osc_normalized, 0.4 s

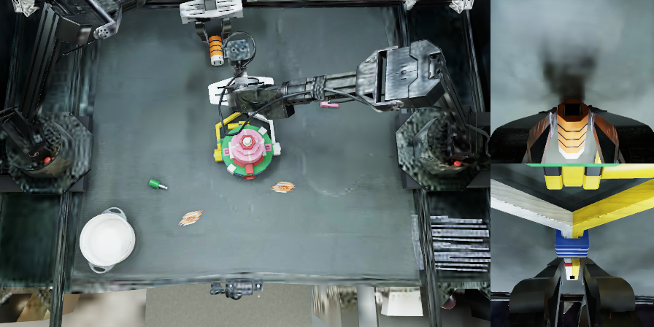R 170 9 24, 52 5 -85, -10 99 0, 16. L 302 73 26, -25 -4 -97, 13 -99 1, 31. Camera -264 -1 990, 24 0 -97, -1 -100 0

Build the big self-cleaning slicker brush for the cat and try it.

[0.001, 0.003, 0.003, 0.000, 0.000, 0.000, 1.00, 0.003, -0.127, -0.024, -0.003, 0.006, -0.015, 1.00]
